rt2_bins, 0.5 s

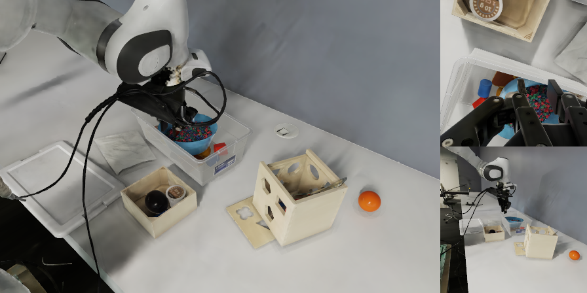R 493 111 181, 10 19 -98, -27 95 16, 29. Camera 89 -397 661, 58 50 -64, 65 -76 -1

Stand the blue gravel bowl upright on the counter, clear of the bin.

0 175 98 138 145 146 88 167
